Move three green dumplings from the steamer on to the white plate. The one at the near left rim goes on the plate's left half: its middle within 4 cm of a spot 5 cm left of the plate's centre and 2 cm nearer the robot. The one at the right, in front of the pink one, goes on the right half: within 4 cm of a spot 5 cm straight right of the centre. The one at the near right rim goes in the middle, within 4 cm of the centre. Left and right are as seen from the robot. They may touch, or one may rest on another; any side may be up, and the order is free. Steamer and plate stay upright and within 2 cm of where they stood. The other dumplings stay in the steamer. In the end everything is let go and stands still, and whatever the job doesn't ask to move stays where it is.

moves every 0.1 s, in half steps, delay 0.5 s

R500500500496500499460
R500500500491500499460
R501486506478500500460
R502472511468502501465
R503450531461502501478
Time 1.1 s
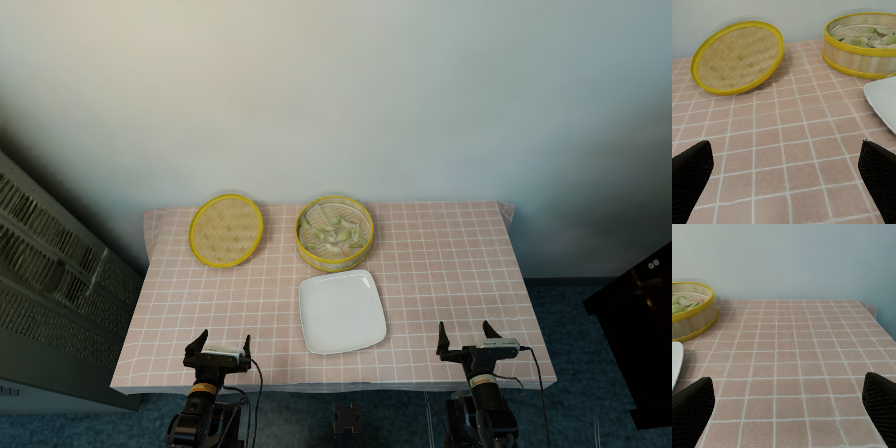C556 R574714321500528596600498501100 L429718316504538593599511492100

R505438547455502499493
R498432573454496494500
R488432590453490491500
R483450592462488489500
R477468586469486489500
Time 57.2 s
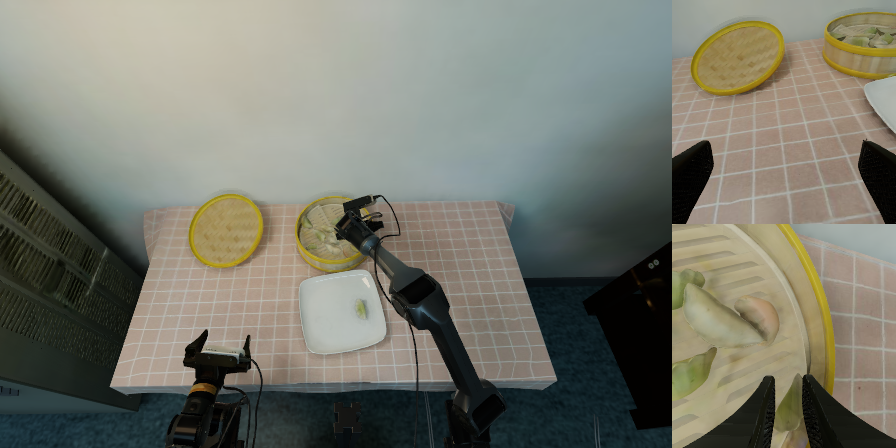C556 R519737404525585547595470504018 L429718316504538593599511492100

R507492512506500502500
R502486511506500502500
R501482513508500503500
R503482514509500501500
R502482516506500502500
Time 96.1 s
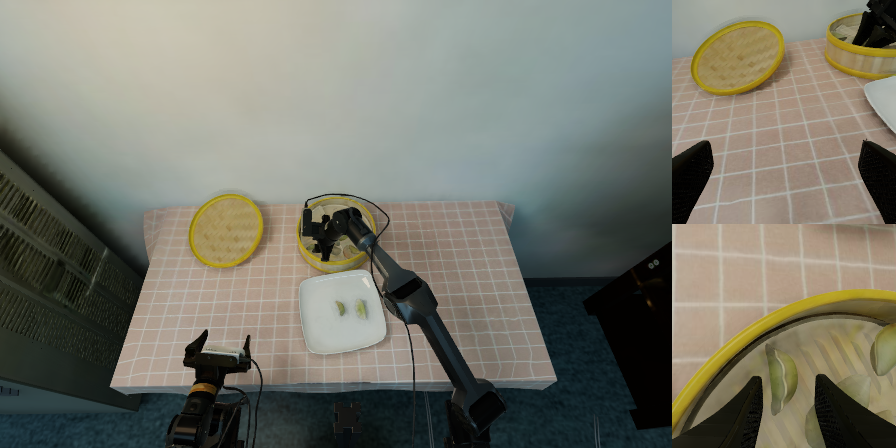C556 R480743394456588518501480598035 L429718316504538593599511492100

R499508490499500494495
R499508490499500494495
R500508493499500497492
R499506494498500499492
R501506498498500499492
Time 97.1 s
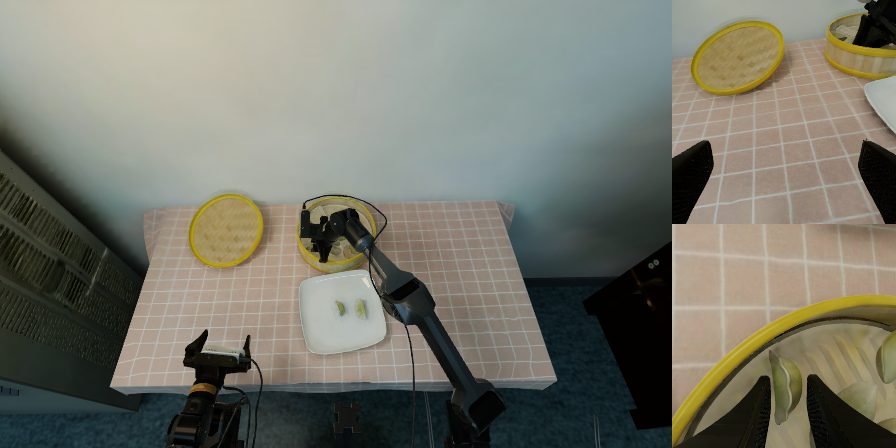C556 R479744394457588518501480598021 L429718316504538593599511492100

R500502500500500500495
R500502500500500500506
hold
hold
hold
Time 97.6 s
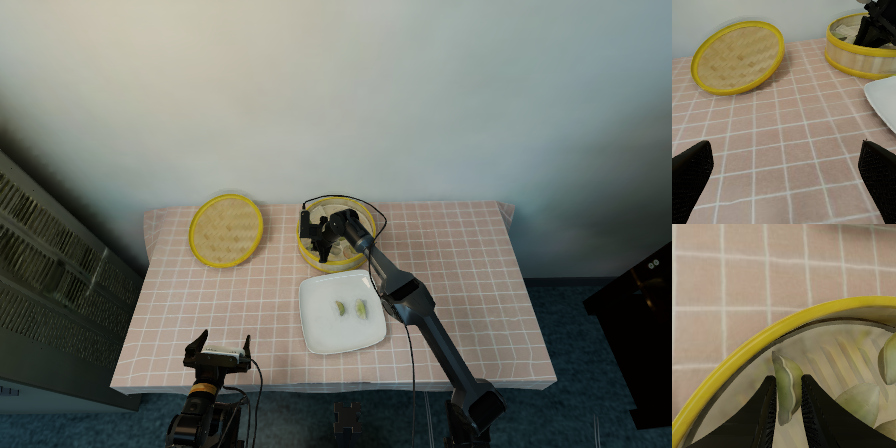C556 R479744393457589518501480598016 L429718316504538593599511492100

R507492497
R512480496
R527454492
R541428489
R552404491
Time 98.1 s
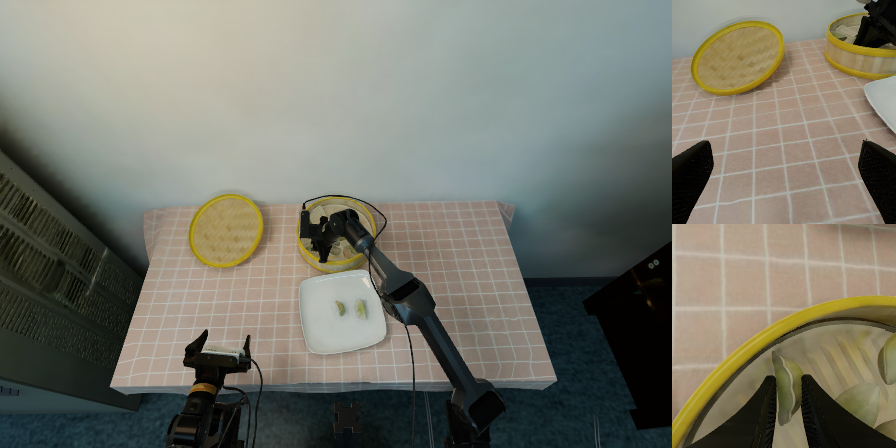C556 R479744393457588518501480598016 L429718316504538593599511492100

R554382495
R545390482504506505500
R538406468504512505500
R521436454504526505500
R505456453506540506500
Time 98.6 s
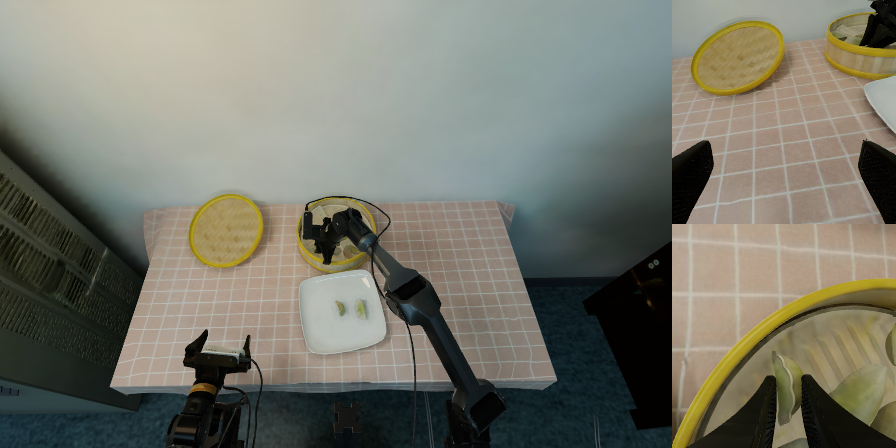C556 R484740391460590516500482598016 L429718316504538593599511492100

R495468453506548506500
R487472451506548506500
R489474452507550507500
R490474453507550507500
R490474453507550507500
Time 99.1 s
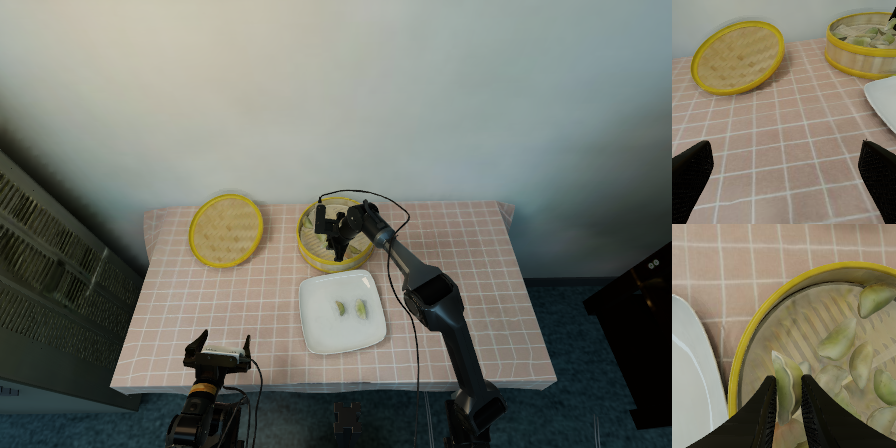C556 R492727383462590521512483598016 L429718316504538593599511492100

R490474453506550509500
R490474453506550509500
R490474453506550509500
R490476453507550507500
R490476453507550507500
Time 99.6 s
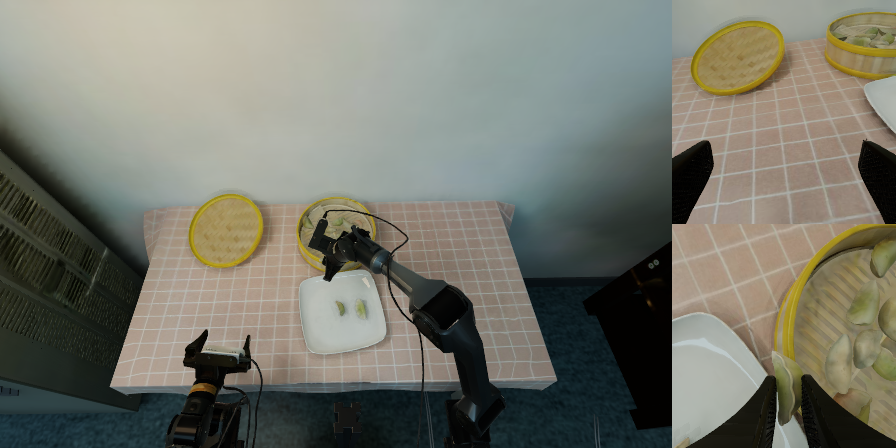C556 R491729370472590532543482588016 L429718316504538593599511492100

R494480451506552506500
R499484451504552505500
R500490452504552505500
R500494452504552505500
R500514452504542505500
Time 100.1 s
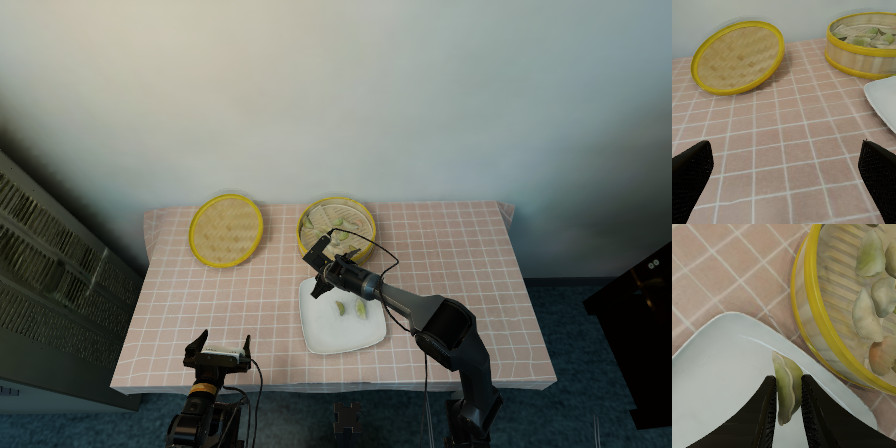C556 R489729358483589542570481569016 L429718316504538593599511492100

R500532452505532503500
R501536462503522502500
R499536476503512502500
R494530487503506502500
R492528494505504503500
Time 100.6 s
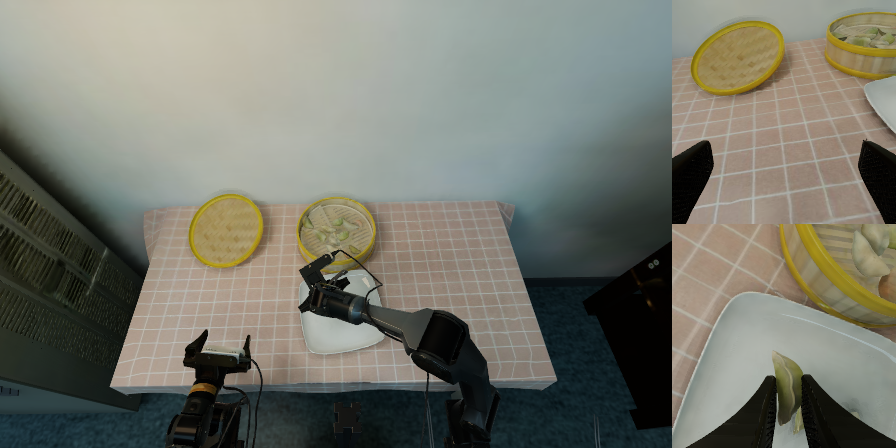C556 R488731347496589546589482542016 L429718316504538593599511492100

R492522497505502503500
R492516497
R491510499
R492502502
R492500502
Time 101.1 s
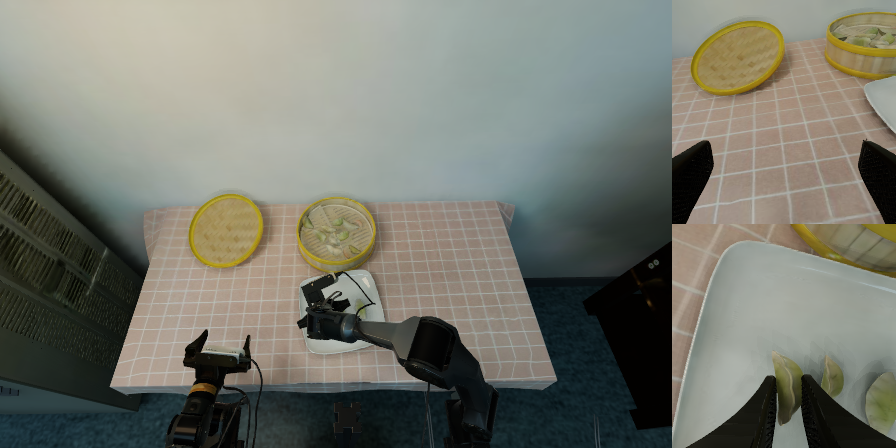C556 R489742340501588547592481534016 L429718316504538593599511492100

R493500503
R494504501
R493506500
R493500503
R492494504
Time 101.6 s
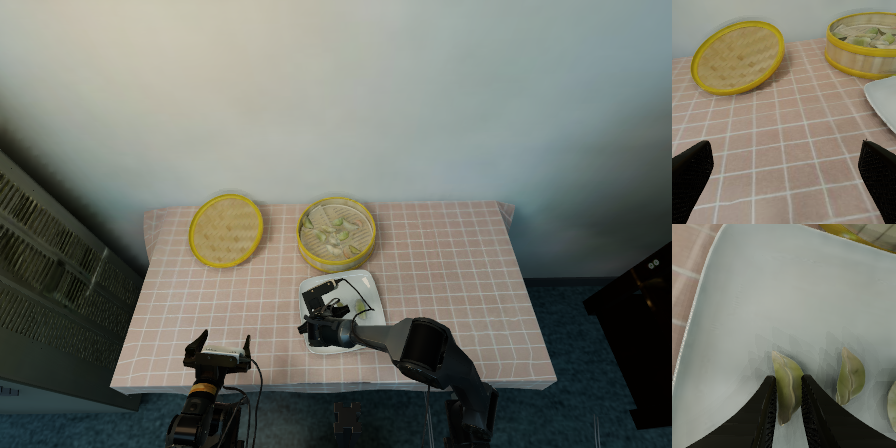C556 R488746339501588547592481535016 L429718316504538593599511492100

R494490506
R494488506
R494488506
R494488506
R494490506
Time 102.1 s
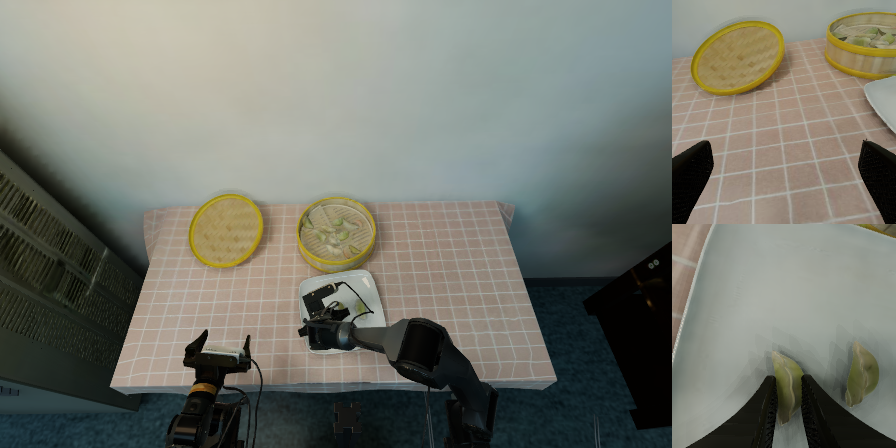C556 R488749338500588547592481535016 L429718316504538593599511492100

R495490504
R495490504
R496492502
R499494502
hold
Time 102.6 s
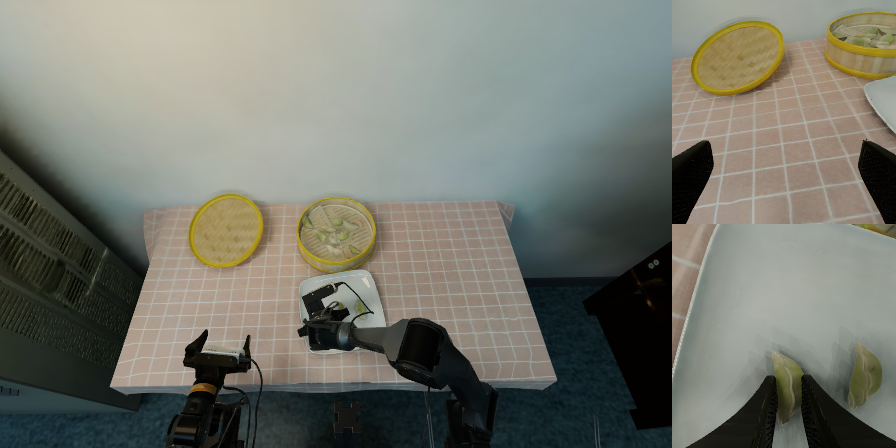C556 R488749338500588548592481535016 L429718316504538593599511492100

hold
hold
R500498500500500500520
R500498500499500502520
R500498500499500502511
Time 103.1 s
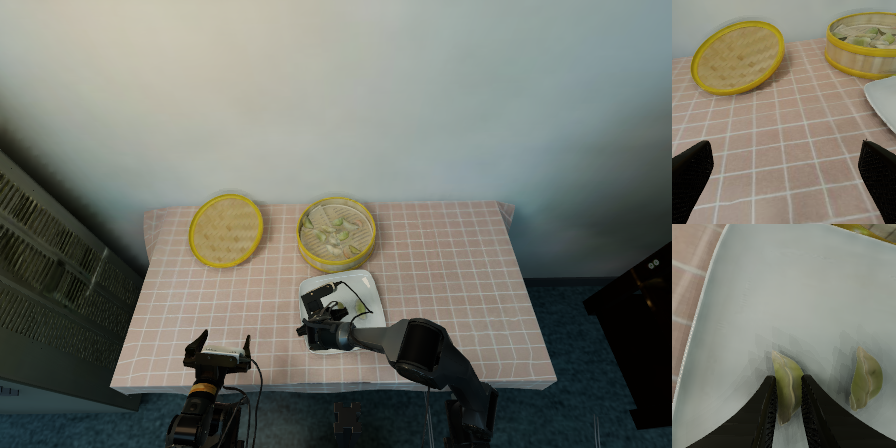C556 R487748338499588548592482534016 L429718316504538593599511492100

hold
R500488493
R502478487
R502446468
R504420450
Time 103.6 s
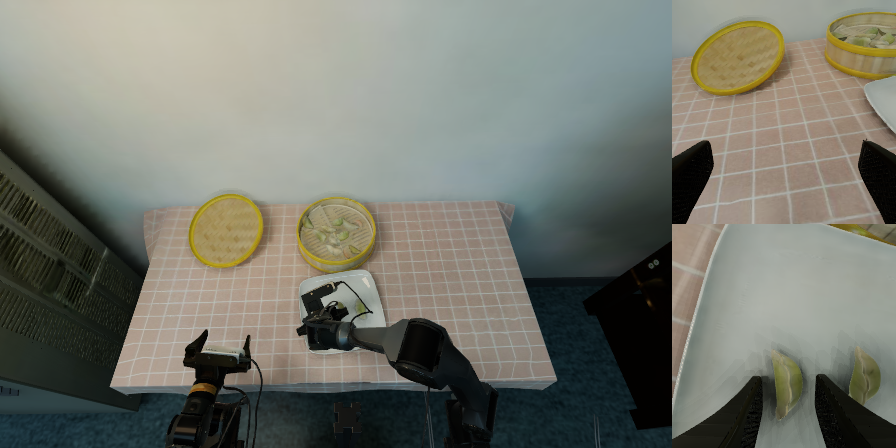C556 R487748338499588548592482534035 L429718316504538593599511492100

R505404438
R506398437
R506422451
R505446463
R504476479
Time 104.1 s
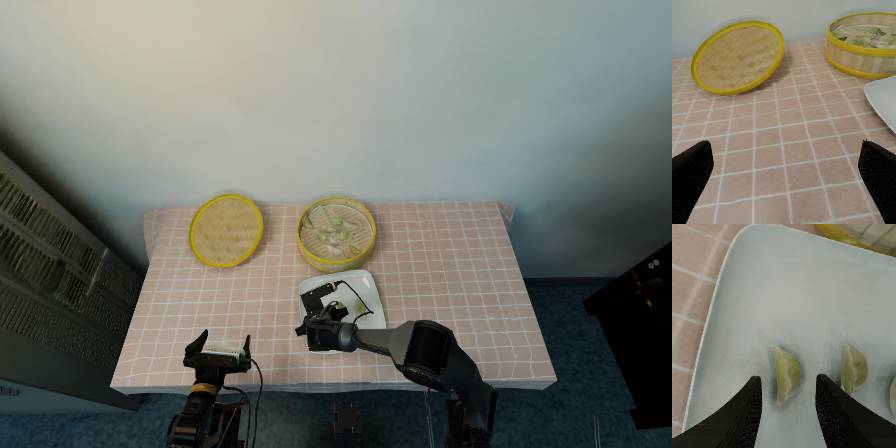C556 R487740335498587549592483534035 L429718316504538593599511492100

R504492491
R501500496
hold
hold
R501502496
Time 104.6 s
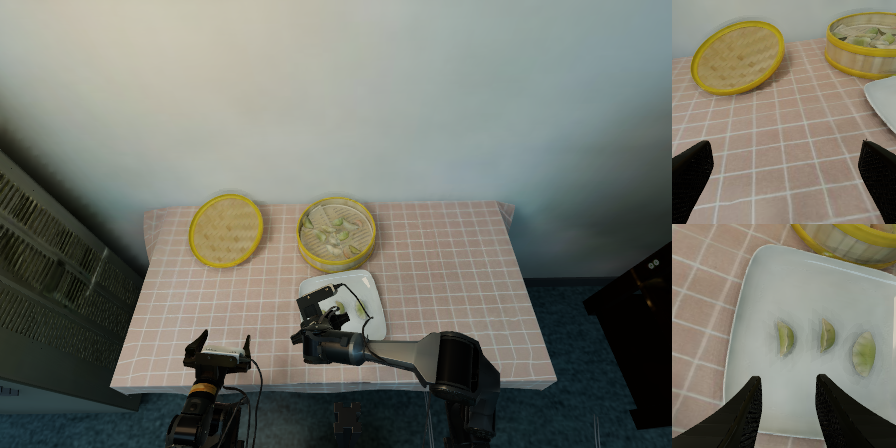C556 R487723326499587549593483534035 L429718316504538593599511492100

hold
hold
hold
hold
hold
hold
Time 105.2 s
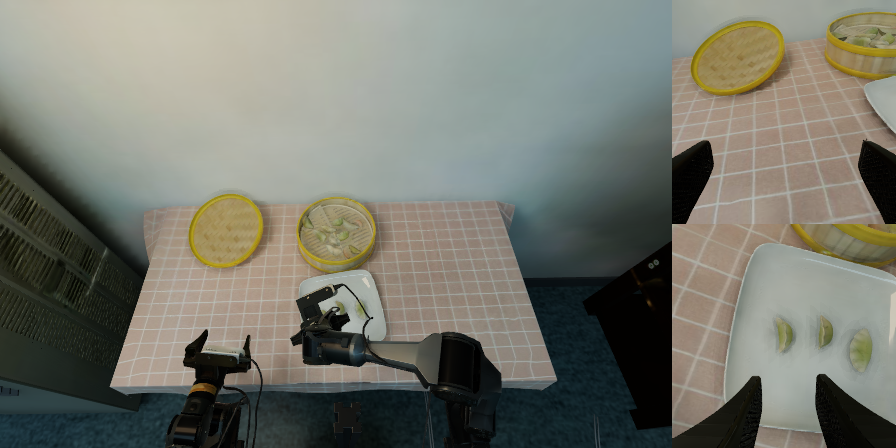C556 R487723325499588548592482534035 L429718316504538593599511492100

hold
hold
hold
hold
hold
